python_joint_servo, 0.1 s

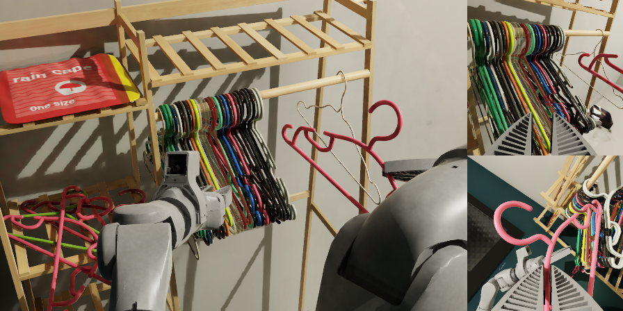R joints -150 -40 37 -139 90 -15 44, 287 -137 264, 63 77 5, 46 -33 -82, 8. L joints 83 55 -10 -133 -59 45 -22, 491 86 192, 54 -73 -42, -76 -64 15, 26. Camera -220 573 824, 68 -50 -54, -59 -81 0
right.servo_j([-2.613, -0.695, 0.644, -2.430, 1.565, -0.263, 0.760])
right.gripper.move(0.008)
left.servo_j([1.452, 0.968, -0.173, -2.313, -1.036, 0.779, -0.377])
left.gripper.move(0.026)

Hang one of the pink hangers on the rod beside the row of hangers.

right.gripper.move(0.000)
left.servo_j([1.417, 0.993, -0.246, -2.299, -0.976, 0.851, -0.409])
left.gripper.move(0.028)
